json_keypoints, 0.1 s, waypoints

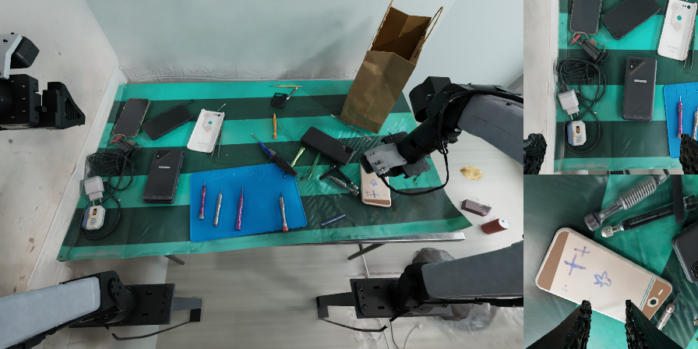R 282 -308 90, 6 12 -99, 94 32 10, 26. L 273 352 301, 45 -2 -90, 2 -100 3, 93. Camera -5 14 609, 48 -3 -88, -3 -100 1
{"right": {"points": [274.8, -321.9, 209.3, 260.6, -315.3, 88.1, 304.2, -300.4, 92.6]}, "left": {"points": [219.4, 355.3, 408.0, 273.7, 295.9, 302.5, 271.9, 409.1, 298.7]}}

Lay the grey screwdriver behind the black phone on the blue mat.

{"right": {"points": [330.3, -372.4, 201.0, 320.8, -355.7, 80.3, 366.7, -347.5, 87.0]}, "left": {"points": [218.9, 354.5, 407.7, 273.5, 295.6, 301.9, 271.8, 409.4, 298.9]}}
